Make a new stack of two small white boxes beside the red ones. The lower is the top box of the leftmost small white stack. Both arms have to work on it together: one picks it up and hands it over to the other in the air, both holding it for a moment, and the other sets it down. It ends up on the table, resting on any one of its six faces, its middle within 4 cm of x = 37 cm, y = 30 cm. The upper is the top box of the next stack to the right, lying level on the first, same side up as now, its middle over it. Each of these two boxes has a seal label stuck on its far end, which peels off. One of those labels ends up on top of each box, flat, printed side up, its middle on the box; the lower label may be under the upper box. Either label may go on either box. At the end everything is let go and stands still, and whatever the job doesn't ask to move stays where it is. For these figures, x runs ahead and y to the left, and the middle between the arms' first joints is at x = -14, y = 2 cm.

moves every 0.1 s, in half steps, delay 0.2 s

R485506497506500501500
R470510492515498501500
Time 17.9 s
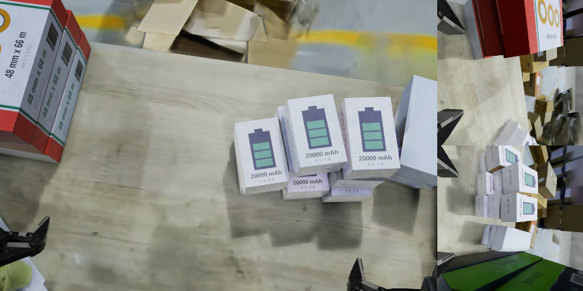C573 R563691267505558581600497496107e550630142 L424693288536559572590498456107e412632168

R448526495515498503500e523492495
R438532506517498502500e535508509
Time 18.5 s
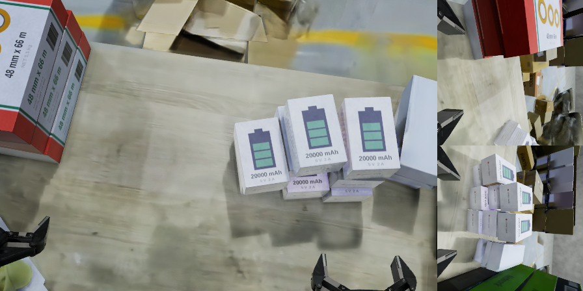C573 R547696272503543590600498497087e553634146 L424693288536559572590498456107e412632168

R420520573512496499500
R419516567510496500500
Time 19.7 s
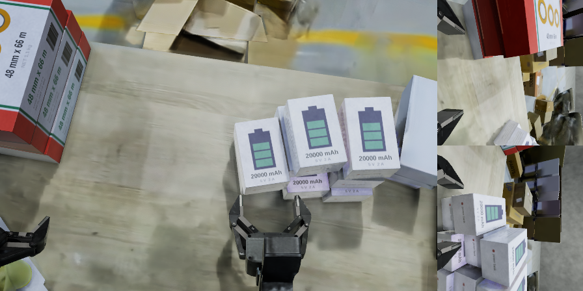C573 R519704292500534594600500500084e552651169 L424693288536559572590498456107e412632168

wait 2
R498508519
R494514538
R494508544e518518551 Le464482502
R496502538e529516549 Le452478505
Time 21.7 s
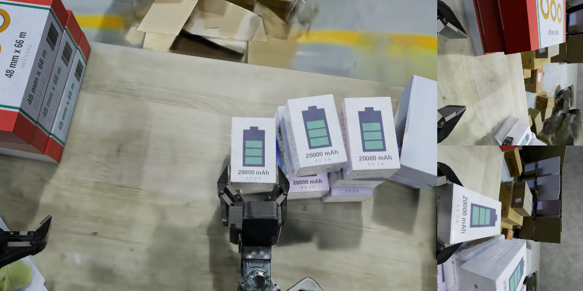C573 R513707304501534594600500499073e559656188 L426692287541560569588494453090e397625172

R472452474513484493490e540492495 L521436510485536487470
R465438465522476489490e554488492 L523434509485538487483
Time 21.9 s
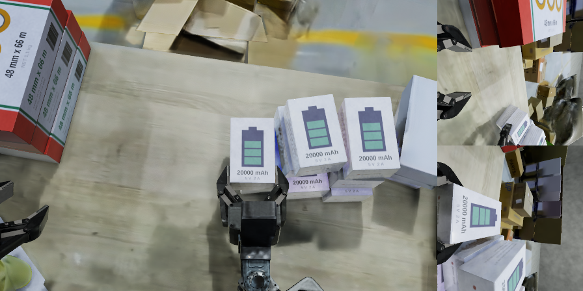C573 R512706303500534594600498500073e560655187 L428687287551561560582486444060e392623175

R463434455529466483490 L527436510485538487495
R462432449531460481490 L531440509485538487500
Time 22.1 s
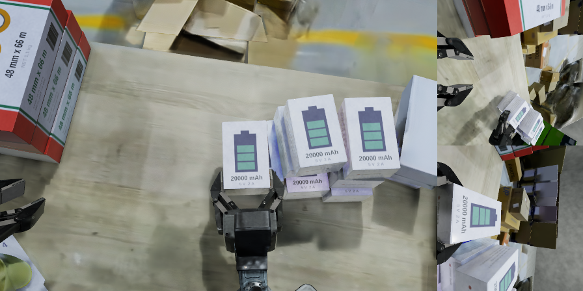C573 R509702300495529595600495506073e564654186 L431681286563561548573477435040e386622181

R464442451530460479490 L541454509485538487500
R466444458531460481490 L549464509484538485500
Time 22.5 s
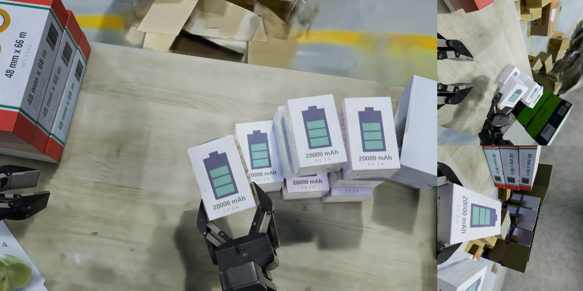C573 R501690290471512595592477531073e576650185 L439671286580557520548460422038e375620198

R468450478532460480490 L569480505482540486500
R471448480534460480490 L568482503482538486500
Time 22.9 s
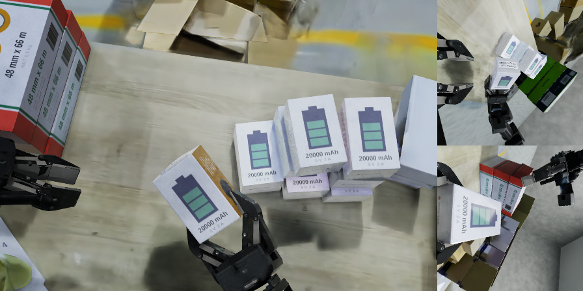C573 R494682283445498583575455549073e586647190 L453666286588547489519444419038e370618221

R476454485528468486490 L549482509488528490500
R481462490522476489490e515492519 L541486509492520492500
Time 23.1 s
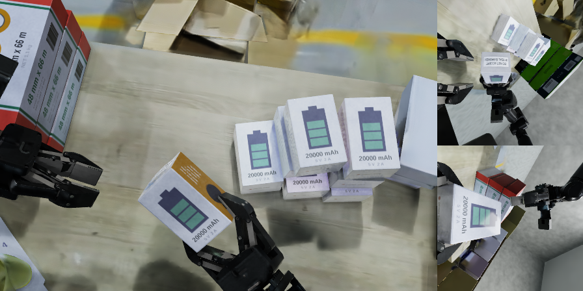C573 R491678280433495574563444553073e590645193 L459664285588540473505438422038e372619232

R488474494513488495490e503498505 L520494506495510495500
R498482502 L505500505
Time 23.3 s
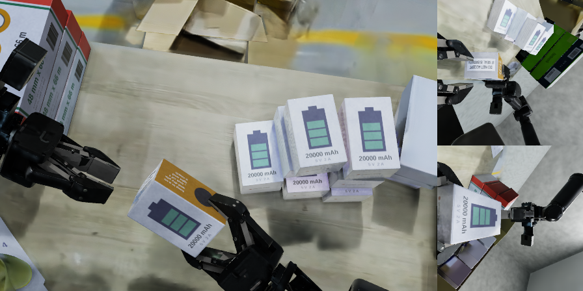C573 R488674279425493565553435555073e592644196 L464662285586535463494435425038e375622239

R498488502 L495504503
R498490500 L494504501
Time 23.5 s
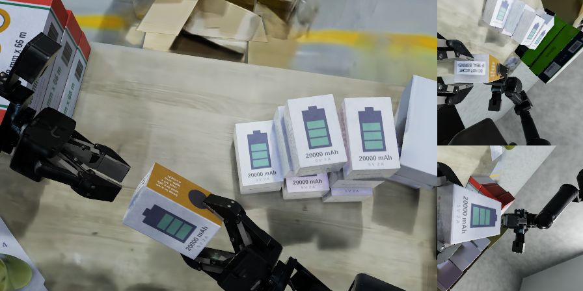C573 R488673278422492563550433554073e592644197 L467661286585533460491434426038e378624242

R498490500 L496504501
R498490500 L496504501
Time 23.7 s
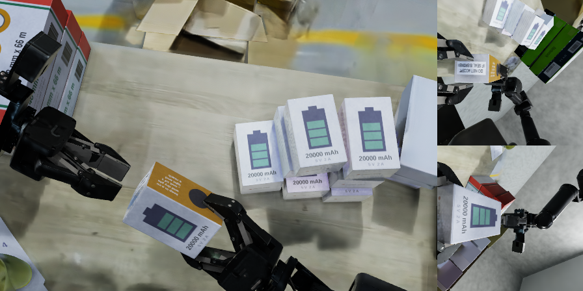C573 R488673278422492563550433554073e592644197 L467661286585533460490434426038e378624242

R498490500 L496502501
R498494500
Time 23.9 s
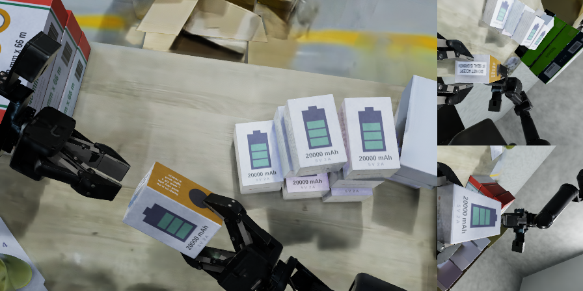C573 R488673278422492563551433554073e592644197 L466661286585533460491434426038e377624242

hold
hold
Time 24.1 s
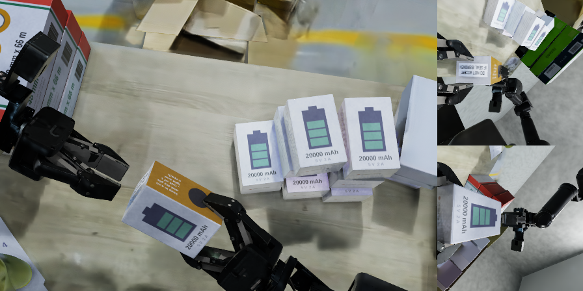C573 R488672278422491563551433554073e592644197 L466661286585534460492434426038e377623242

hold
L510506498502500500500
L521510495
L527510492502502498500
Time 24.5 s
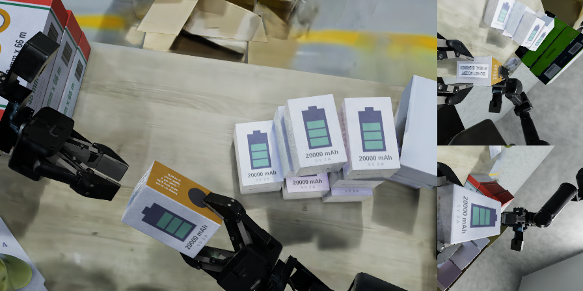C573 R488672278422491563551433554073e592644197 L466662286585534461492434425038e377623242

L525506492
L519504494
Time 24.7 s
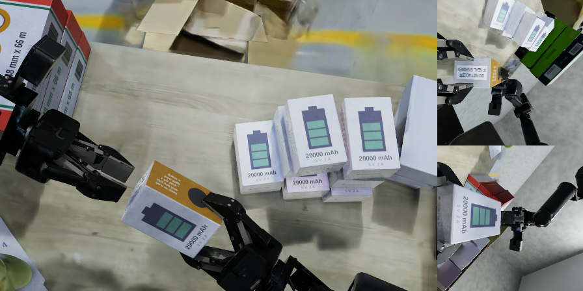C573 R487672278423491563551433554073e592644197 L468663286585534461492434425038e378625242

L513502495
L507500496502502500478
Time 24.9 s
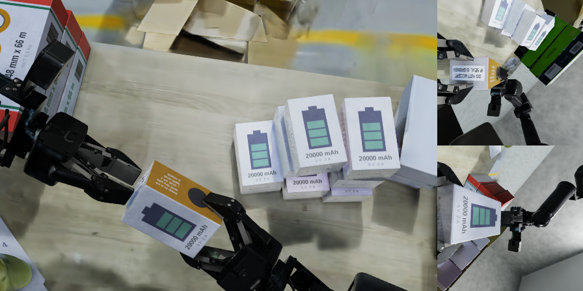C573 R487672278423491563551433554073e592644197 L470664285586534461491434425038e379626242

L504500499502502500478
L502498500500502500485
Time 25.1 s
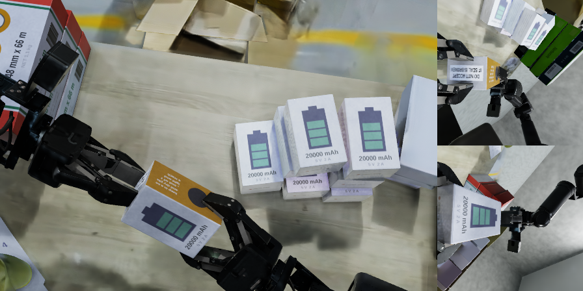C573 R488672278423491563551433554073e592644197 L471664284585534460491434425031e380627242

L504498499500500500491
L496496501500500500491
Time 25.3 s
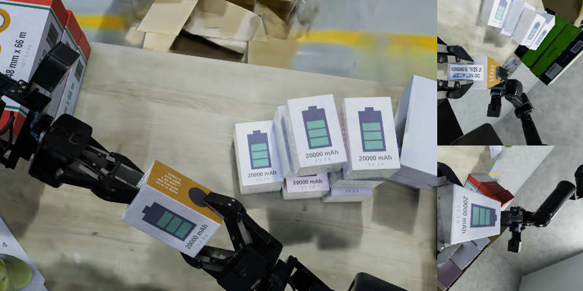C573 R488672279423491563551433554073e592644197 L471664285585534460491435425025e380627242

L491494504500500500491
R500502498488498501490 L480486502511506504490
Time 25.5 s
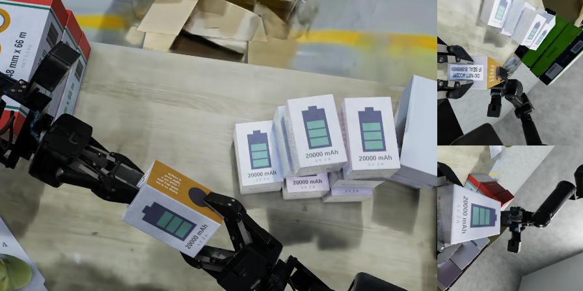C573 R488672279423491563551433553073e592644197 L471664285585534460491435425025e380627242

R502506498477496499490 L471482500522512507490
R506510499464496496490 L478474493533520511490
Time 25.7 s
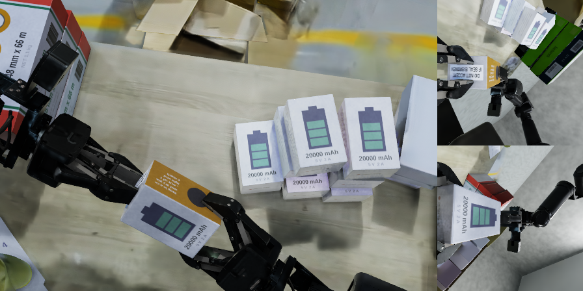C573 R487671278422491562551434555073e592643196 L470664284585535460490435424025e379626242

R504510499456496496490 L486474485540524514490
R503504497454494496490 L500472482544526515490
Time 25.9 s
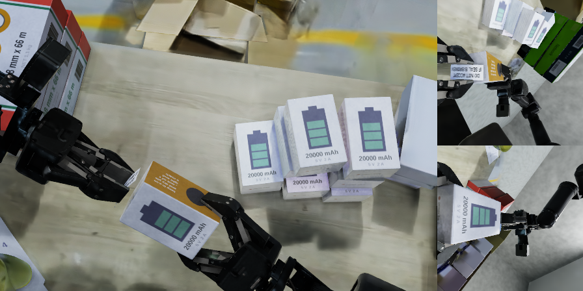C573 R487673278421499561550440563073e594643196 L468662284581541459488443419025e376622242

R503504495454494496490 L510476481544526515490
R503504497454494496490 L529486483544526515490
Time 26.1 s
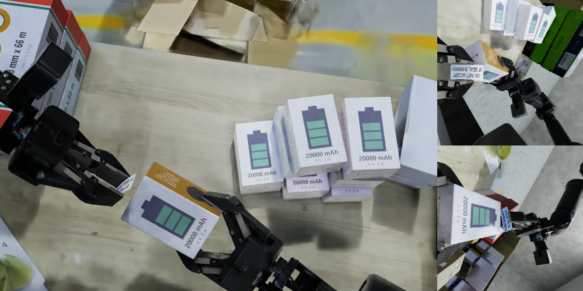C573 R487674278420511559548451573073e595641195 L467660283575552459483455412025e374618243

R502502498454494498490 L542496486544526515490
R502500502456496498490e496504511 L555504488542526513490
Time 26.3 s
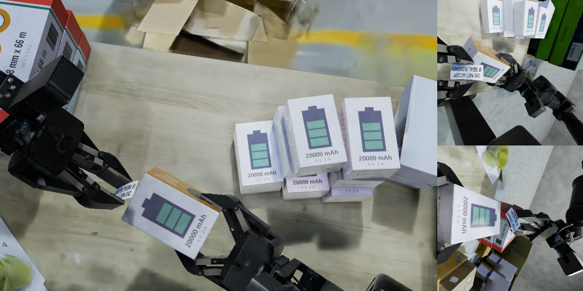C573 R487675277419522554545465582073e597640195 L468658281568562462478468408025e373615244

R502500502456494496490e492508518 L561508490542526513490
R501496504465496498490 L556508492535524511490
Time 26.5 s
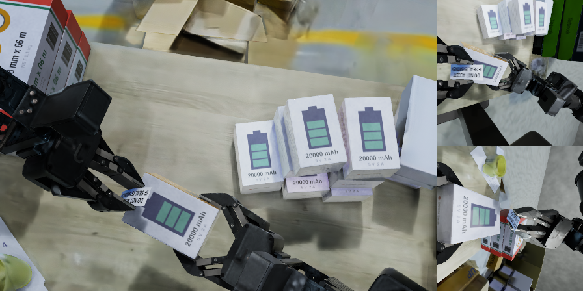C573 R487676276418532547543480588073e597640197 L472659281561572467471482406025e375616247

R500494508475498499490 L545504490526520508490
R499496506487498499490 L523502495513510505490
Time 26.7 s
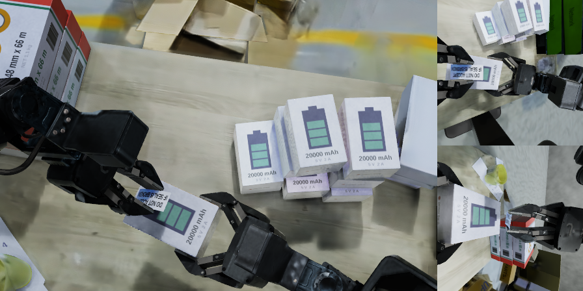C573 R487677275418541540541494591073e596640198 L478660280555579474464494407025e379619252

R501496504 L509496494
hold
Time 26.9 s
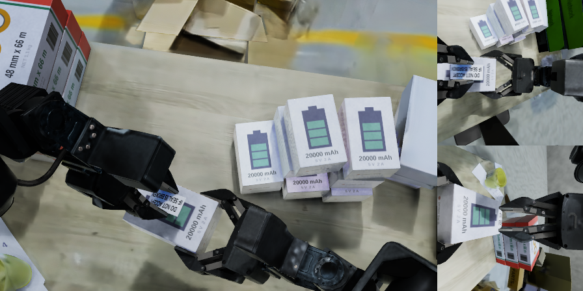C573 R487677276418544536541501591073e596641200 L482661279551583477458501409025e382620255

hold
hold
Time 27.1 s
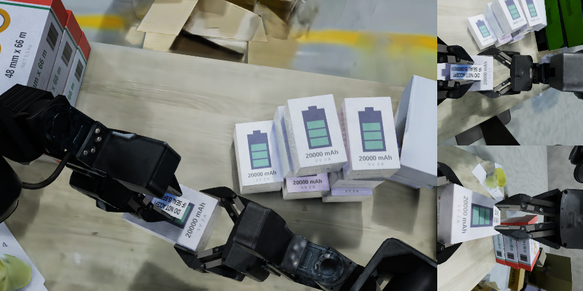C573 R487676276418544536541501591073e596641201 L482661279551583477458501409025e382620256

hold
hold
hold
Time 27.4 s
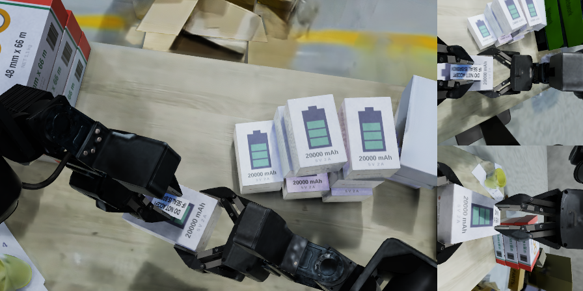C573 R487676276418544536540501591073e596641201 L482660279551583477458501409025e382620256

L500506500498500498490
L500512500
L498516500498498498490
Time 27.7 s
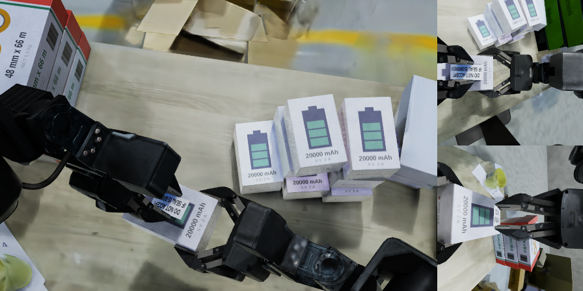C573 R487676276418544536540501592073e596641201 L482660279551583477457501410025e382620256

L498518500498498498490
L498512500498498498540
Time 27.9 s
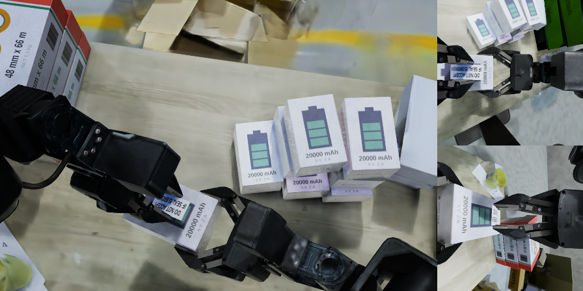C573 R487676276418544536540501592073e596641201 L482662279551582476457501410025e382621255

L498504500498498500540
L498500500500498500540
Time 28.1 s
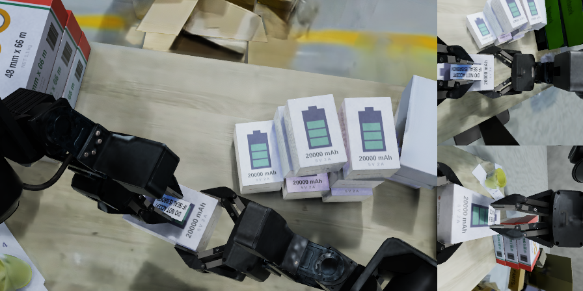C573 R487676276418544535540501592073e596641201 L482663279552582476458500409029e382621254

L498500500500500500537
L500514500499500496524
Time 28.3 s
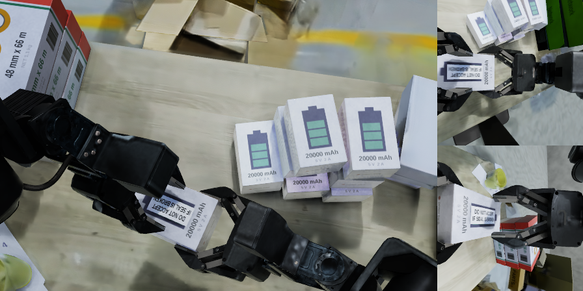C573 R487676276418544535540501592073e596641201 L482663279552582476458500409059e381621254

L502526500496500493513
L500542498494498493500
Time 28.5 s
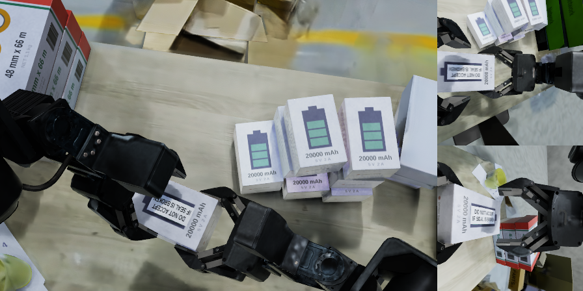C573 R487676276418544535540501592073e596641201 L482664279553581476458501409087e381621253

L500550498494498491500
L500546498494498491500
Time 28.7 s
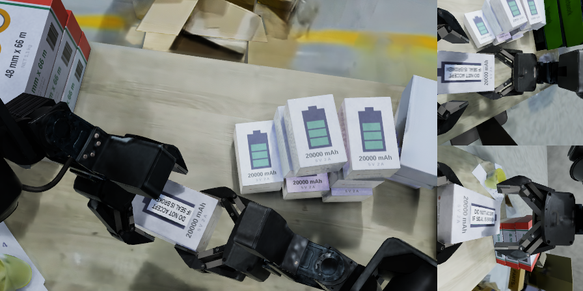C573 R487676276418544535540501592073e596641201 L483667279556579475458501409089e381622251

L498540498494498493500
L498522498497500497466
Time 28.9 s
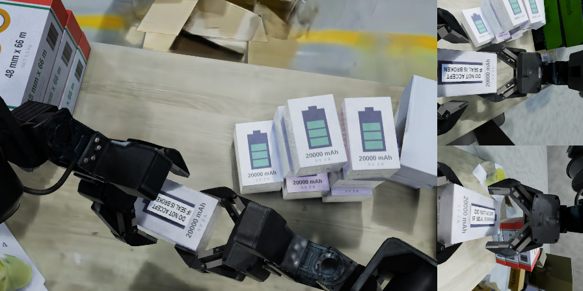C573 R487676276418544535540501592073e596641201 L483672279558577474458501409089e380623249

L498510498498500500466
L500502500500500500475
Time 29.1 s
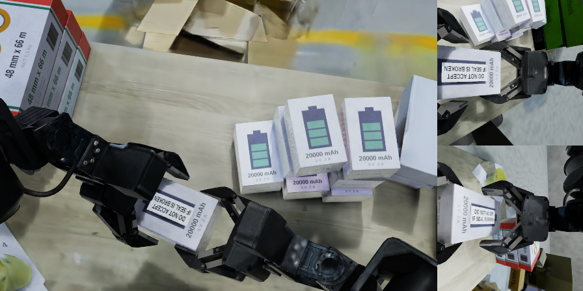C573 R487676276418544535540501592073e596641201 L483674279560576473458500409085e380623248

L500502500500500500483
L500502500500500500483
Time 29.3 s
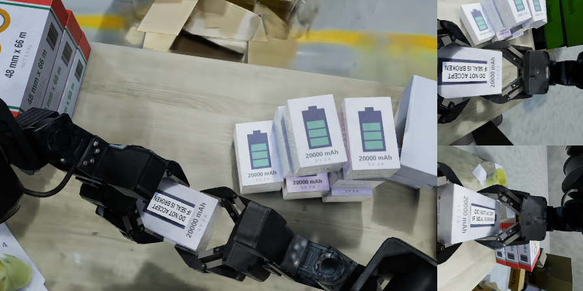C573 R487677276418544535540501592073e596641201 L483675279560576473458500409073e380624248

L500502500500500500483
R500500500500500500520
R500498500500500500520
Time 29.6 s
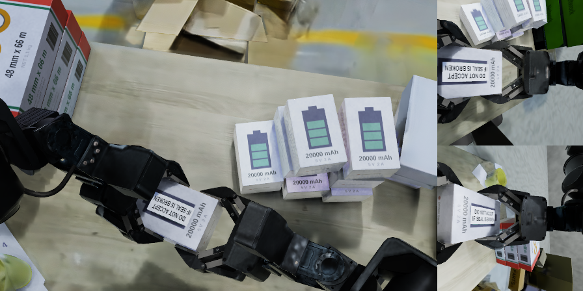C573 R487677276418544535540501592073e596641201 L483675279560576473458500409073e380624248

R500500500500500500515
R502504498
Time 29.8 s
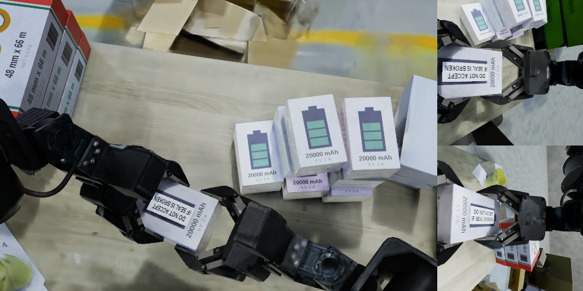C573 R487676276418544536540501592081e596641201 L483675279559576473458500409073e380624248

R513498495500504498500 L488500509500492500490
R523490493498508498500 L473502518500486500490
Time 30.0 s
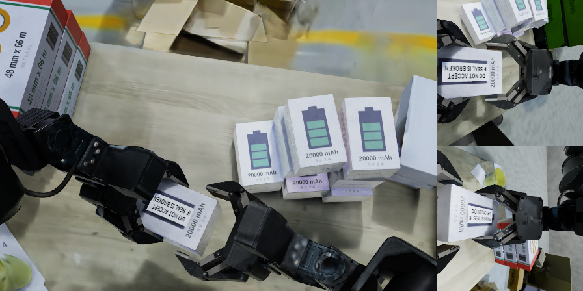C573 R487676276417544536540501592091e596641201 L482675279559576473458500409073e380624248

R542484503495518497500 L466510538500472502490
R555482516495528495500 L467514555498460502490
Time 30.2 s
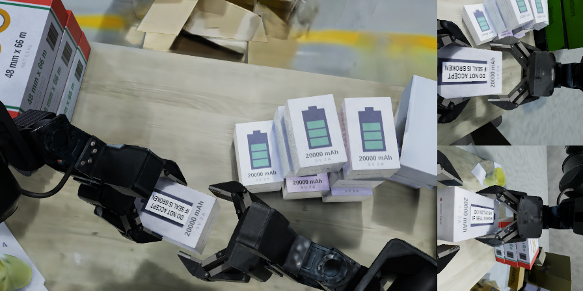C573 R489675276418544537542501591091e597640200 L481675280560575475462500408073e379623247

R568488540492542494492 L473522572497450503490
R574494557490550492492 L484526582498446502490
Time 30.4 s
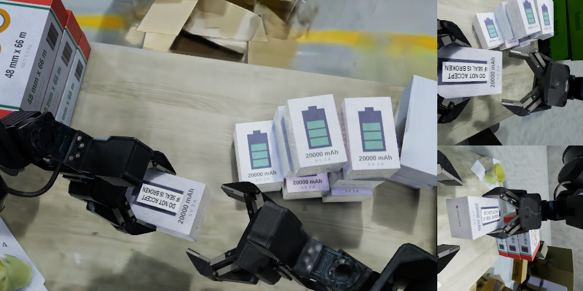C573 R493673277422546543549502587091e598639197 L478677284563576482473499404073e377622245

R576492565490552492495 L490526582498444502490
R575490569490554492500 L492524582498444502490
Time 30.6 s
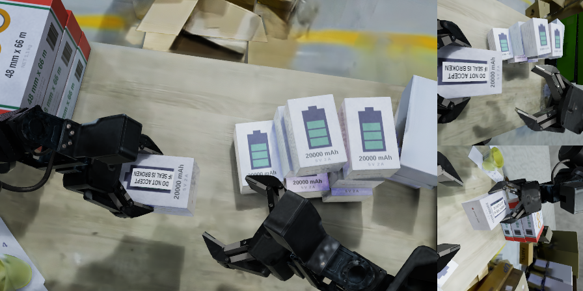C573 R501672283432550554563503577087e598639195 L475680292564577493492498400073e378623243

R577500577490552494500e426550500 L492524584498442502490
R576508583493550495500e419550512 L495522585498442500490
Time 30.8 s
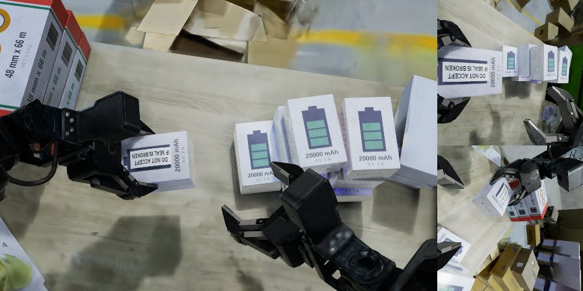C573 R510672289446555564577503563084e594642194 L474683300562578506513498401073e381628242

R579522589492552494500 L494522583498444500490
R578528591490548494500 L493522586500442500490
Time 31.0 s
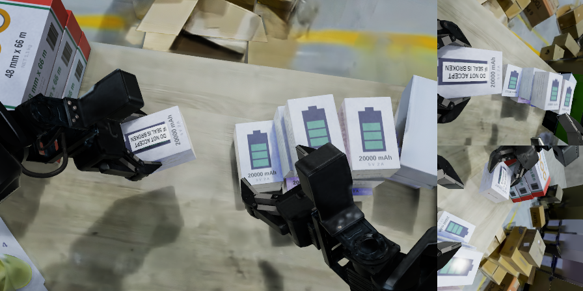C573 R518673297460558571588503548084e587647195 L473686309558579519534498406073e387635242

R563522578493538497500 L491524586500442500490
R551514564496532499500 L486526585500442500490
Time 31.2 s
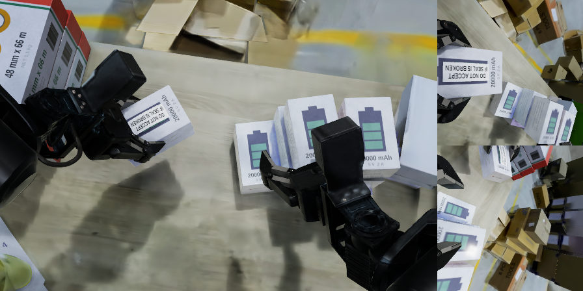C573 R527676306475562575595501531084e579651198 L471689317552580530553498415073e395641241

R528508535498518498500 L469540579498442502490
R507500513 L452554570497442503490
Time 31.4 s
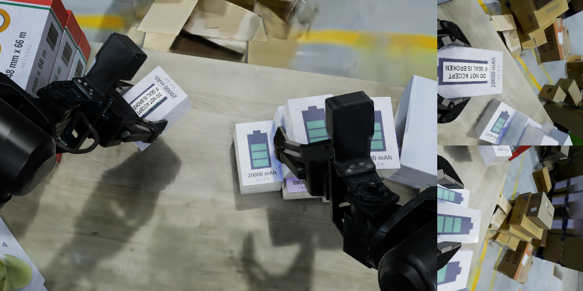C573 R534678315488564576599500515084e572654203 L469694328541581543574499432073e407649241

L436568564497442503490
L432572561497444503490
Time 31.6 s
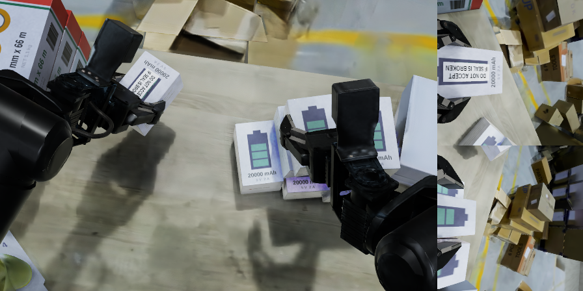C573 R535678316489564576599501513084e571654204 L466698334533581548583499445073e415652241

Re515496503 L441568548497456503490e544504513
Re517494504 L455558539498466502490e522498518
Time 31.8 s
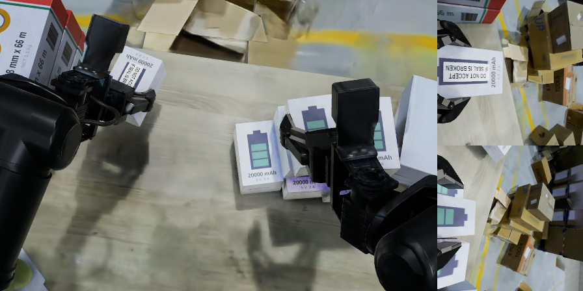C573 R535678317490564576599501513084e571654204 L456707341517583554595501468073e424654240

L472542523500482500490
L490528510
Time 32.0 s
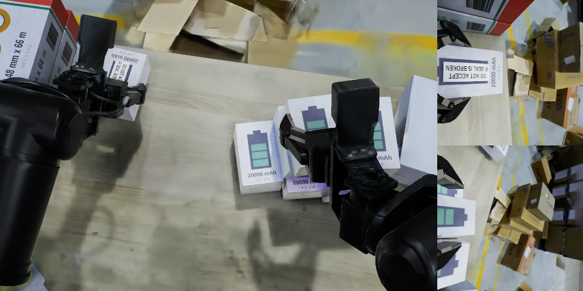C573 R535678317490564576599500513084e572654205 L453713344511583554597502478073e427654241

L499516506
L499510504
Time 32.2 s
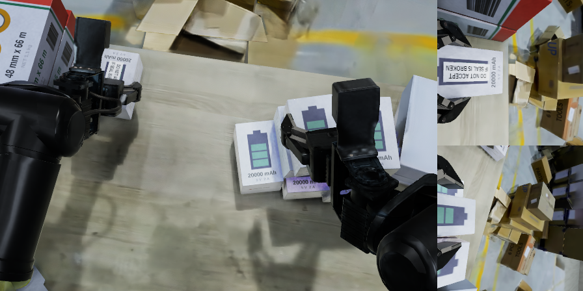C573 R535678317490564576599500513084e572654205 L450717346508583554598502482073e428654242

L499502506502500502514e481496506
L498502502500500502513e477494507
